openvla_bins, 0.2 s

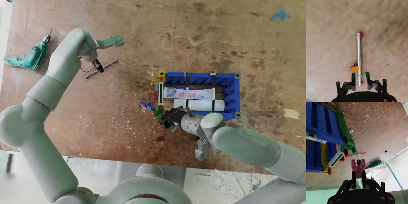R 43 43 839, -46 -12 88, -75 58 -31, 12. L -246 -170 1100, 0 11 99, 52 85 -9, 21. Camera 1150, 0 -12 -99

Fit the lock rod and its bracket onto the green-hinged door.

128 128 128 128 128 128 0 127 128 132 129 128 130 79
